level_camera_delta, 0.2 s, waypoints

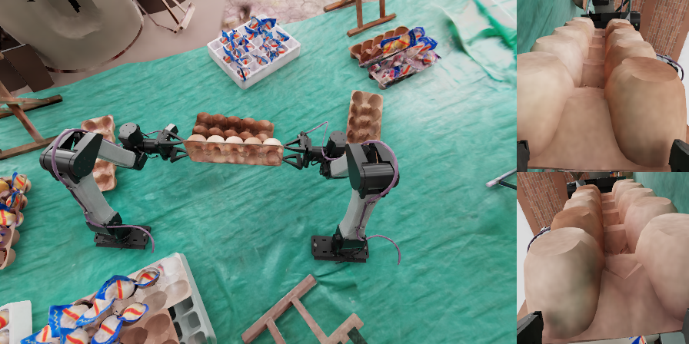R 89 762 382, -100 2 5, 1 97 -23, 70. L -297 762 408, 100 2 -4, 3 -98 18, 70. Camera 888, -2 93 37, 100 2 0

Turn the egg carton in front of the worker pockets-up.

R485492498462513495501 L514497493455488510501
